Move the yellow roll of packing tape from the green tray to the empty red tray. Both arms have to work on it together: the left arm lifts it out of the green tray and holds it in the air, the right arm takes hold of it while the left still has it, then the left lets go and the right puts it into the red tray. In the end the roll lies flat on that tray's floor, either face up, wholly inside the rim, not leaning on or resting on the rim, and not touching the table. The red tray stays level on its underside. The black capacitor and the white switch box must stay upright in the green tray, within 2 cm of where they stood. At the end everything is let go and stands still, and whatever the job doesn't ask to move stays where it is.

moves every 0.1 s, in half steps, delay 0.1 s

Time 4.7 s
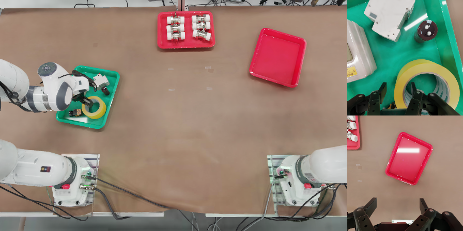C573 R630651397502600492600498502084e636594284 L378757348500600500587500451041e377595287

L501500497500500500466
L496500498500500500479
L496500498500498500481
L496500498500498500481
L496500498500498500481
hold
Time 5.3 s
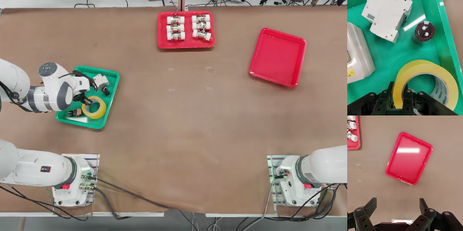C573 R630651397502600492600498502084e636594284 L379757348500600500587500450019e377595287

hold
hold
hold
hold
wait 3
R489504498499500503467 L502486499
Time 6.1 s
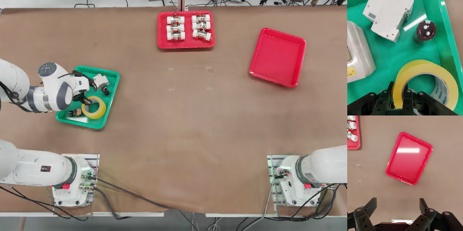C573 R630651397502600492600498502084e636594284 L378757348500600500587500451019e377595287

R478510495500500507467 L502472499
R442522488501500516468 L502430499
R409534481501502528485 L504390499499500498490
R376544471503502541500 L519342507497496485490
R357550460501504549500 L532306512497494473490
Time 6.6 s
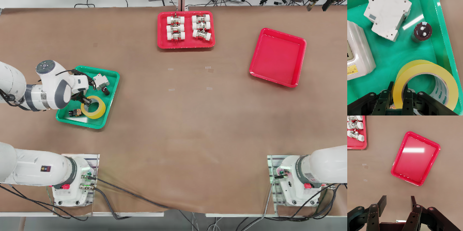C573 R622655397494599491600507503051e636594284 L379752348501600498587498451019e376593281

R350548453503506555500 L566304521495490460490
R352546449503506560500 L599316526493490449490
R357544450506504563500 L638352532491488442490
R366542452506504563500 L661384541488488438490
R371538456506504563500 L672416548486488435490
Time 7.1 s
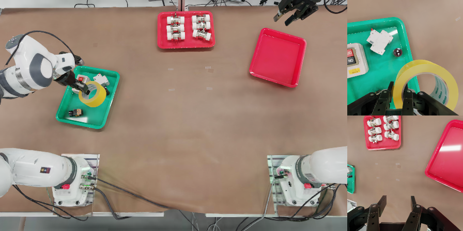C573 R593665392458590492591542500051e635592279 L393722351527596494587473460019e372591257

R373536459506504563500 L673436552483488434490
R372532462506504563500 L671454558481488434490
R373532463506504563500 L668468562481488434490
R373530466507504562500 L665476566481488434490
R370530470507506562500 L665482569481488434490
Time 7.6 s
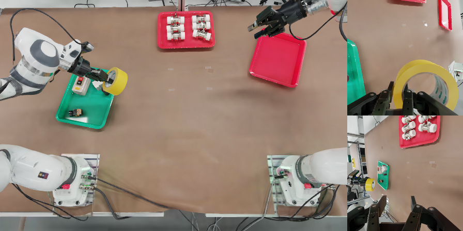C573 R568672386424565494565576498051e634592277 L426710357566575492571435473019e373591265

R365532476506506563500 L667484570481488434490
R361534481504506562500 L671486572482486433490
R353536486503504560500 L674488573483486434490
R348536490503504560500 L679490569484488436490
R341530491504502557500 L681494568485490441490
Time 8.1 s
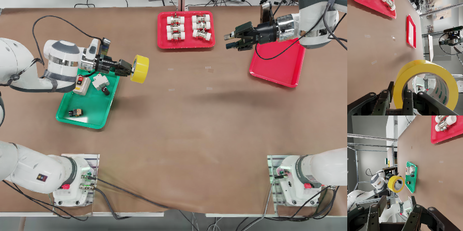C573 R542678380405530498530595499051e631594283 L458706366592539494538408489019e382595286

R341524494503502555500 L682496567487490444490
R360514501503502541500 L671498565490492452490
R375504510503502529500 L658500559491492458490
R408492517502502518500 L620500548495496470490
R433484518503502512500 L586498540497498478490
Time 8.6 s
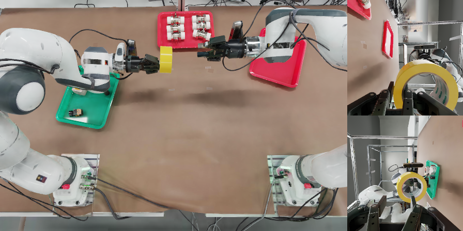C573 R516684377400504498504600498051e624600297 L489706375600508500508400499019e393606305

R462484518504504507500 L547496529500500486490
R480488518503504505500 L523492521502500492490
R488492515504504502500 L512490514503500493490
R490494514504504502500 L508490509
R492496513504504502500 L507490507
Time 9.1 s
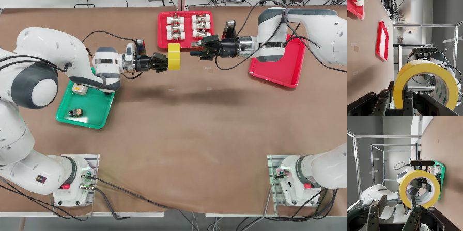C573 R511682377400501498501600499051e622602300 L496706378600502501502400501019e397611310

R492496513 L506492506
R492498510 L506496506
R493500507 L503500505
R495500503 L502504503
L501504502
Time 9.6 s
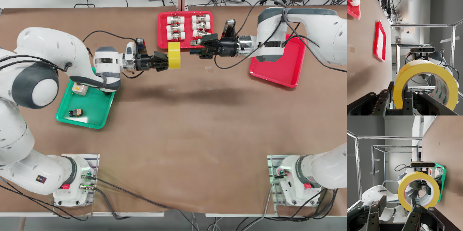C573 R510682379400501499501600500051e622602300 L497705379600500501500400500019e397611310

hold
hold
hold
hold
hold
